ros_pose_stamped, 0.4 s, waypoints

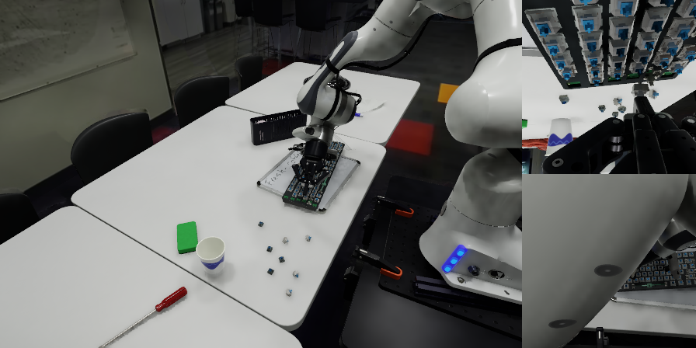R 400 -124 67, -12 73 -67, -99 -9 8, 2. Camera 154 567 689, 41 -68 -60, -87 -50 -2
pose: {position: {x: 0.3998, y: -0.1235, z: 0.0665}, orientation: {x: -0.664, y: 0.628, z: 0.323, w: 0.248}}
gripper: {position: 0.0023}

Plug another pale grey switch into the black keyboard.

pose: {position: {x: 0.4023, y: -0.1249, z: 0.0583}, orientation: {x: -0.664, y: 0.628, z: 0.322, w: 0.246}}
gripper: {position: 0.0000}
